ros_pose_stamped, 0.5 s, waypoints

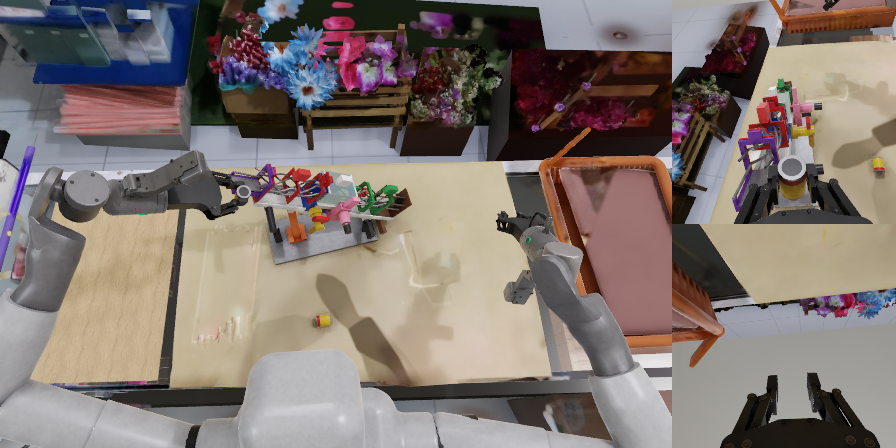R 429 -427 246, 70 -8 -71, 12 99 1, 28. L 432 130 389, 28 -79 -54, -96 -24 -16, 26. Camera 41 -40 1125, 40 -1 -92, -3 -100 -1
right_pose: {position: {x: 0.4294, y: -0.4268, z: 0.2457}, orientation: {x: 0.055, y: 0.924, z: -0.018, w: 0.379}}
right_gripper: {position: 0.0277}
left_pose: {position: {x: 0.4320, y: 0.1303, z: 0.3886}, orientation: {x: 0.667, y: -0.571, z: 0.415, w: 0.237}}
left_gripper: {position: 0.0264}

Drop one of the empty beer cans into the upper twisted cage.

right_pose: {position: {x: 0.4295, y: -0.4270, z: 0.2456}, orientation: {x: 0.055, y: 0.924, z: -0.019, w: 0.379}}
right_gripper: {position: 0.0279}
left_pose: {position: {x: 0.4833, y: 0.1160, z: 0.3783}, orientation: {x: 0.790, y: -0.505, z: 0.343, w: 0.063}}
left_gripper: {position: 0.0000}
